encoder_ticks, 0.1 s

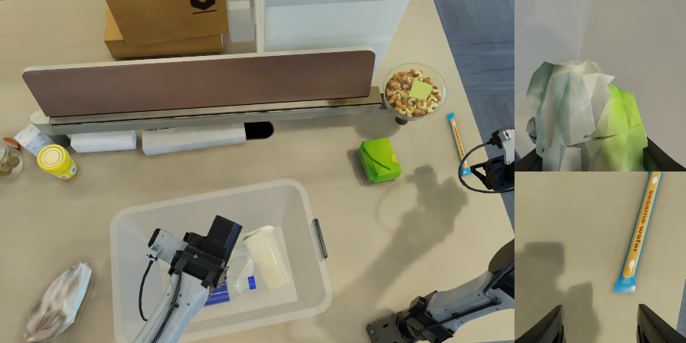R joints -61 104 80 -48 -30 -56, 269 -619 115, 56 1 -83, 0 -100 -1, 47. L joints -43 103 74 -52 -33 -90, 324 131 94, 47 31 -83, 72 -68 16, 46. Camera 112 30 951, 37 -14 -92, -35 -94 0
1356,3235,2958,1506,1709,1411,47,1556,3225,2893,1459,1669,1023,46

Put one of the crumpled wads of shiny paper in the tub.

1356,3235,2958,1506,1709,1411,48,1555,3233,2884,1461,1655,1018,42
